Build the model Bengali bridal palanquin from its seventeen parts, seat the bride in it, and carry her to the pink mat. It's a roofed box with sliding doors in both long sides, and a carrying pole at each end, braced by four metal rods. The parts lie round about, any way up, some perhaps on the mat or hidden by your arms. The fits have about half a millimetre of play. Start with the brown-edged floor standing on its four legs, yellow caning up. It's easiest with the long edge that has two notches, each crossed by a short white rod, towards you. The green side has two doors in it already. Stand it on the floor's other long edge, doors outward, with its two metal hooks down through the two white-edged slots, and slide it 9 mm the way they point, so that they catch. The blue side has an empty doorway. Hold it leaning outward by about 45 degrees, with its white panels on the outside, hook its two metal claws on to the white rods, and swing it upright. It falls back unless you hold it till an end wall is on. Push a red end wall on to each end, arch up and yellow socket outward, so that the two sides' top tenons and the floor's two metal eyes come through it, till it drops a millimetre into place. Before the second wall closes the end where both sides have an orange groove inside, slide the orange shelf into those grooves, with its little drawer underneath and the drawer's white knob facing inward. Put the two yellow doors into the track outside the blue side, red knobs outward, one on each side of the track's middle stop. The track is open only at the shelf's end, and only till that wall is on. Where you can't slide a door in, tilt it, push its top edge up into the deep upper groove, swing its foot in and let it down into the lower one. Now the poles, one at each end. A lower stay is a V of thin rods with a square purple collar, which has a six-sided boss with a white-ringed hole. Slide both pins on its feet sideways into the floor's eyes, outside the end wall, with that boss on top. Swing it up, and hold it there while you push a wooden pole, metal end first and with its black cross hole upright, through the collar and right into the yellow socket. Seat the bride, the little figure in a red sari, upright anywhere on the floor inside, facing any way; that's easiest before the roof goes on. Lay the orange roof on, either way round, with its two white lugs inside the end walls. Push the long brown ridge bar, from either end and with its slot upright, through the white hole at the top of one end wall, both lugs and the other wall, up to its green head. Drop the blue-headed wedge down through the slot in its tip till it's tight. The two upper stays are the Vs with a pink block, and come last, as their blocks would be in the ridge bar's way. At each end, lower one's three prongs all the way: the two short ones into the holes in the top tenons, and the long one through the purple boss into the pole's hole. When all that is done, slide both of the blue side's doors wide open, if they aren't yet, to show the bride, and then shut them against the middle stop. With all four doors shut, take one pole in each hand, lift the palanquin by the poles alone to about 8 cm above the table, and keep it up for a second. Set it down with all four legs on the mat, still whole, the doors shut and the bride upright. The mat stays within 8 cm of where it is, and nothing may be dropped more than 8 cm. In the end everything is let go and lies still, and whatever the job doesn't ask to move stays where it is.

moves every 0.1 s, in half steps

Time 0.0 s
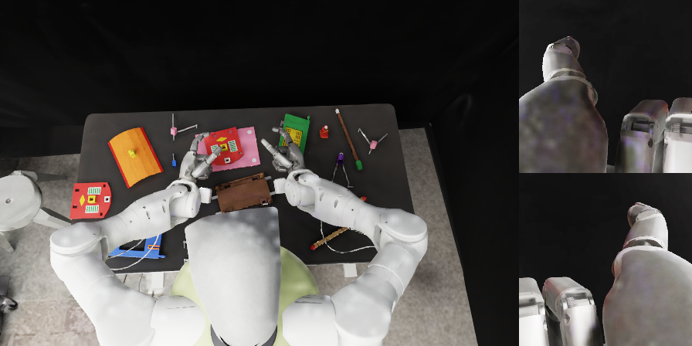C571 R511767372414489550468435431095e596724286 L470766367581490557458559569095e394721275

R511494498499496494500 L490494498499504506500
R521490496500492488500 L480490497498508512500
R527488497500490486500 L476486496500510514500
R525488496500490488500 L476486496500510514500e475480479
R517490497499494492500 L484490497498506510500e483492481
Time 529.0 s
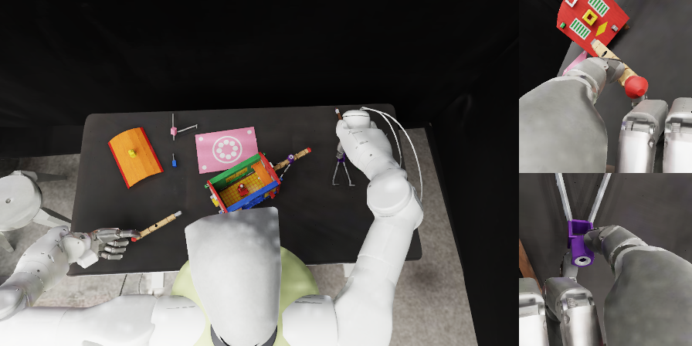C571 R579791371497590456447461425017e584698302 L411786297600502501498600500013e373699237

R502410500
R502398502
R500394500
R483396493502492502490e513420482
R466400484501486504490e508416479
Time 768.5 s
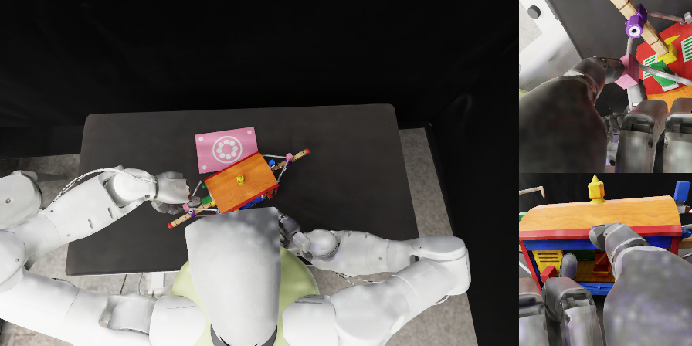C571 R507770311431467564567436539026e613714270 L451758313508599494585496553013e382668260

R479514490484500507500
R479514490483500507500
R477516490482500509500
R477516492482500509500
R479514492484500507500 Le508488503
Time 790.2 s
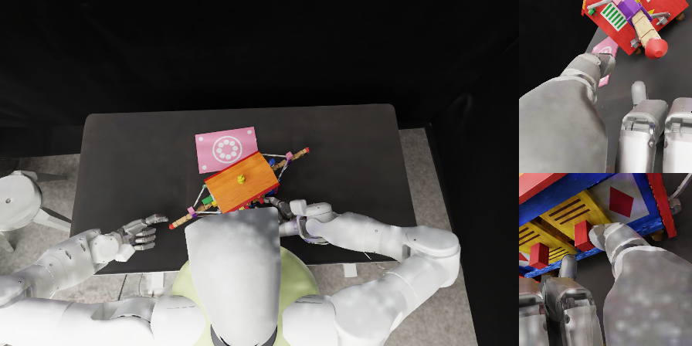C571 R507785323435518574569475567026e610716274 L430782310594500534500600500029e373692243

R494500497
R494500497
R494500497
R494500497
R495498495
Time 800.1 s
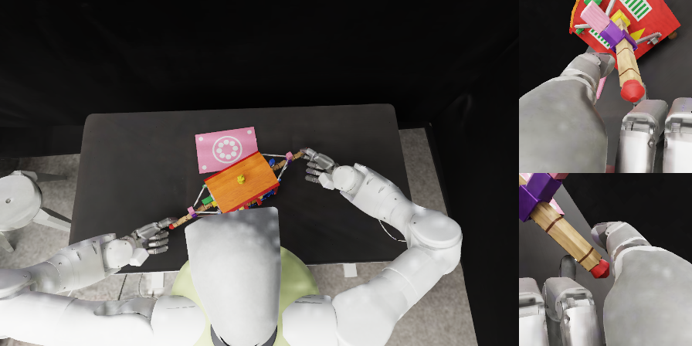C571 R541781367413499549500400499030e608709281 L441782307594499535501600500030e374691247

L506500499
L507500497
L504500499
R500500500500500500469 L502500500500498500469
R500500500500500500469 L500500500500498500469
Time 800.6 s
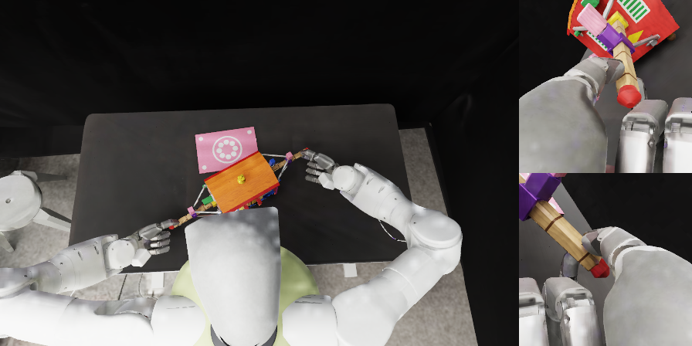C571 R541781367413500549500400499013e608709281 L442783307593500536500600500013e374692246

R500500500500500500490 L500500500500500500490
R500500500500500500490 L500500500500500500490
R500500500500500500490 L500500500500500500490
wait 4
R500490500 L500490500
R500480500 L500480500
R500474502 L500474502
R500472502 L499472504
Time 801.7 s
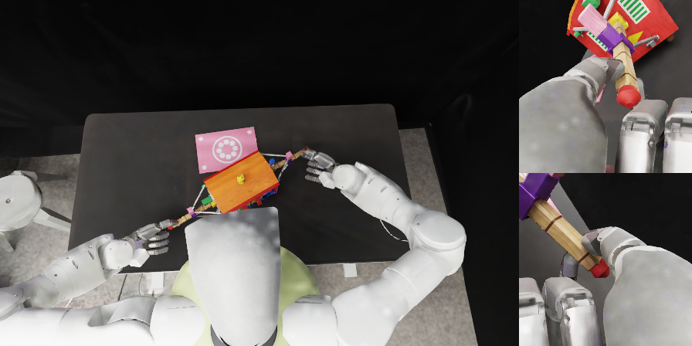C571 R541778367413500549499400500013e609707280 L442779307594501535500600499013e372695236

R500482502 L501482506
R498492502 L498494502e502504490
hold
hold
hold
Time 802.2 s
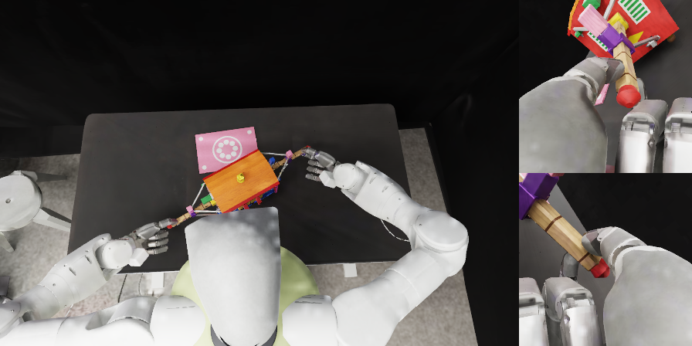C571 R541777367413500549500400499013e609706279 L441778307593500536500600500013e373699228

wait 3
R499482504 L496482511
R498466510500502500490 L492466523
R496460511498504500490 L490462525
R496462511498504500490 L488460524
R496462511500504500490 L487462528
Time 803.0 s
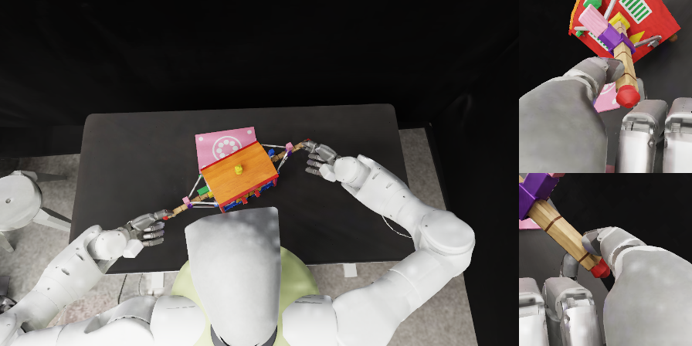C571 R541767370414500552500400499013e610703279 L439769313594500535501600500013e373702223

R496464513500504500490 L486464532500496500490
R496474513500504500490 L487474530e495482515
R496486511 L488486524e493478525
R498490510500504498490 L490492521
R496488509 L490488523
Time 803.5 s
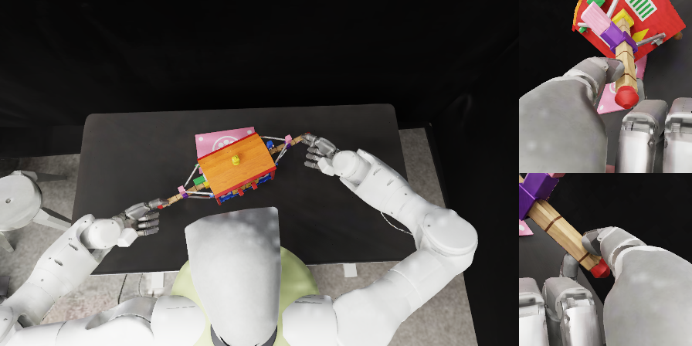C571 R540762373416500554500400499013e611702279 L437764319593499537501600500013e373699226

R499492508 L493492517
R499496508498502500490 L493496517
R496496509498504500490 L490496523
R496496511 L489494527
R496496513500504500490 L489496527
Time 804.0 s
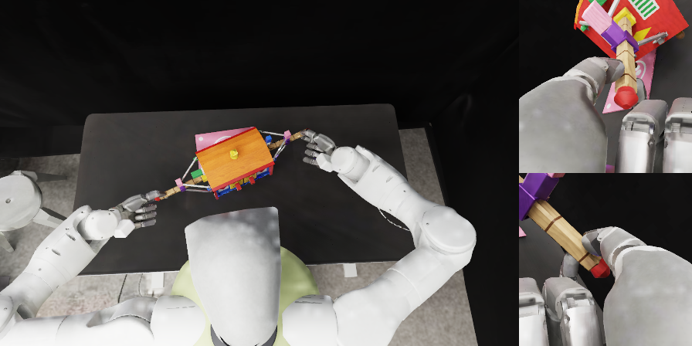C571 R539760376418500557499400500013e610701280 L434762325593499537501600500013e372697232

R496496513 L489496528500498500490
R499498508 L493496517
R499500506500504500490 L493498517
R496500509 L490500525
R496500511500504500490 L489502527
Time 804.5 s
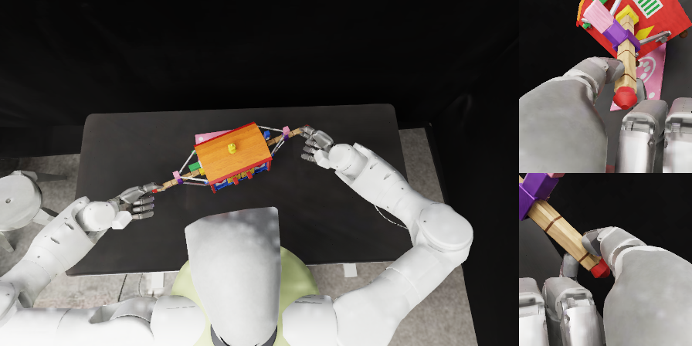C571 R538760378419500559500400499013e608702282 L432761330593499537501600500013e372694238

R496502511 L489502527500498502490
R496502511500504500490 L489500527
R497500508 L491500519
R497500508 L491500519
R496502511500504498490 L490502525
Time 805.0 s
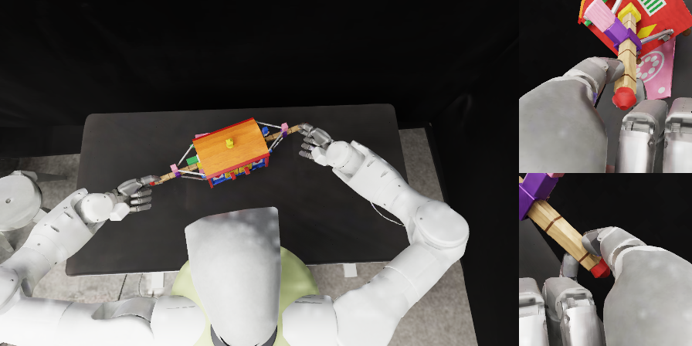C571 R537760381421500561500400499013e607702284 L429761337593500538500600500013e373690245

R496502513 L489502528500498500490
R498502512498504500490 L489500527
R498502512 L489500527
R499502508500502500490 L493500519
R497500508500504500490 L493500519
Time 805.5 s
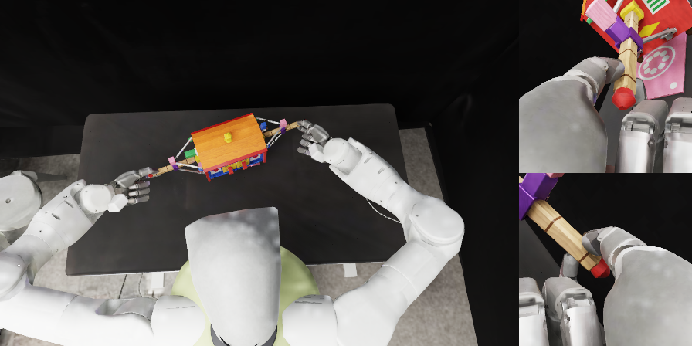C571 R536760384423500564500400500013e605703286 L427761343592500538500600500013e375688252

R496500509 L490500525500498500490
R496502511500504498490 L489502527
R496502511 L489502527
R496502511500504500490 L489500528500498502490
R499502508 L493500519
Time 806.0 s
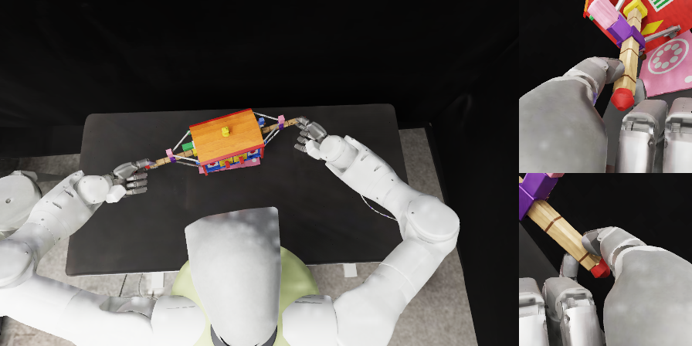C571 R535760387425500566500400499013e603704287 L425761349592500539500600500013e377687258

R499502508500504500490 L493502519
R496500511 L490502523
R496500511500504498490 L490500525498498500490
R496502509 L492502523e515488529
R498502510500502500490 L492502521e515486529
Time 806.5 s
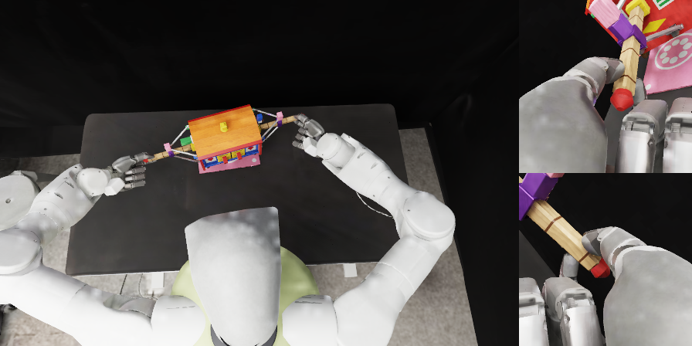C571 R534760390427500568499400499013e601704289 L423761355592500540501600499013e380686264

R499500508498502500490 L493498519
R499500506 L493500515
R499502506500502500490 L494500513
R497502506 L494500513
R499500506500502500490 L496500513
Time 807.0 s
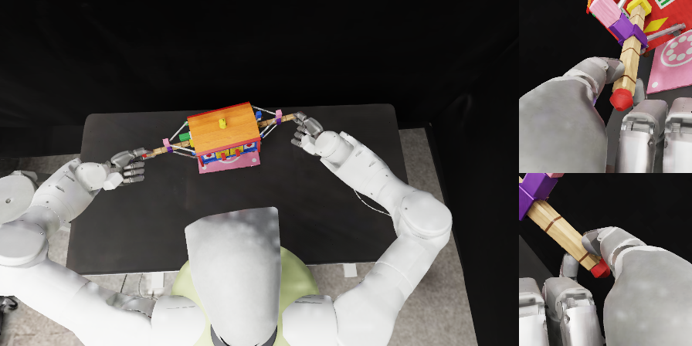C571 R533760391428500569500400500013e600705290 L421761359592500540500600499013e382686268

R499500506 L496502513e511492518
R499502504500502498490 L494502511e513490519
R499502504 L494500511
L496500509500498500490
R500500502500502500490 L497500508
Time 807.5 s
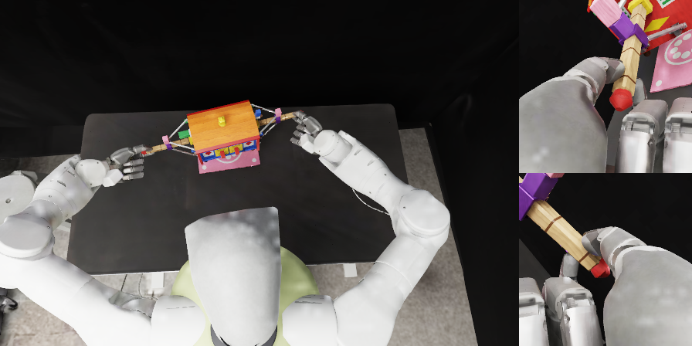C571 R533760392429500570500400499013e599705291 L421761361592500540501600499013e384685272

R499500504 L496500509
R499502504 L497500508
L497500508e512490514
R500502502500502500490 L497500508e513488517
R499500504 L496498509
